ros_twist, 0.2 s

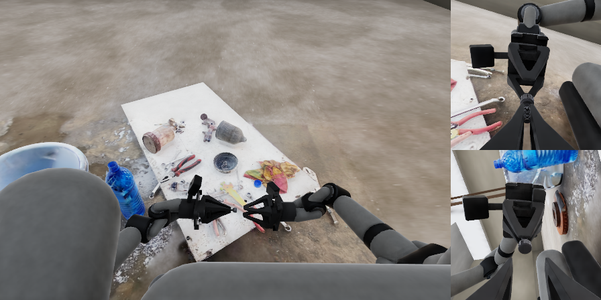R 396 -10 180, -1 100 0, -18 0 -98, 29. L 398 50 185, -1 -100 -3, -96 0 26, 5. Base. Camera 64 58 767, 71 0 -71, 1 -100 1

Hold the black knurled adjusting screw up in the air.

right_twist: {linear: {x: 0.001, y: 0.003, z: -0.001}, angular: {x: 0.00, y: 0.00, z: 0.00}}
right_gripper: {position: 0.030}
left_twist: {linear: {x: 0.008, y: -0.037, z: 0.017}, angular: {x: -0.10, y: -0.03, z: 0.00}}
left_gripper: {position: 0.000}
cmd_vel: {linear: {x: 0.000, y: 0.000}, angular: {z: 0.00}}
